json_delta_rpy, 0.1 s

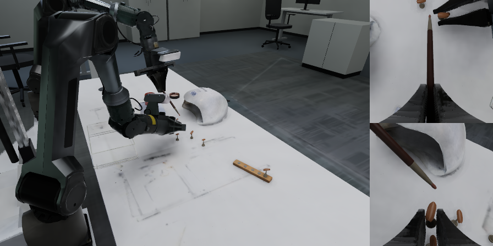R 360 -47 55, 82 35 -45, 48 -86 20, 10. L 360 60 151, 7 -30 -95, -97 -26 1, 6. Camera 58 -661 458, 42 76 -50, 88 -48 0

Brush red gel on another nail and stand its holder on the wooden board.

{"right": {"grip": 0.04}, "left": {"position": {"x": -2.8, "y": -0.8, "z": -0.6}, "grip": 0.00}}
